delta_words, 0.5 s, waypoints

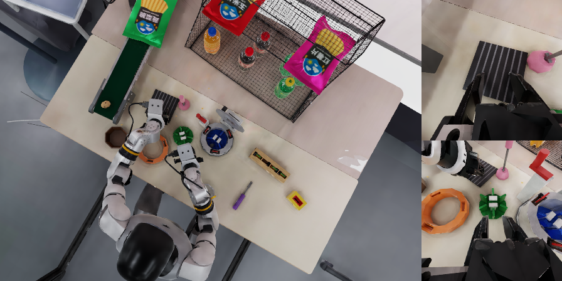R -90 1210 86, -19 71 68, 96 0 27, 23. L -192 1254 240, 8 75 65, 99 0 -12, 45. Camera 1268, 0 100 9, 100 0 0

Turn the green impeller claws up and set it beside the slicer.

R down 1 tipaway 0 open 1 L right 6 down 2 near 3 tipnear 1 cw 2 close 1
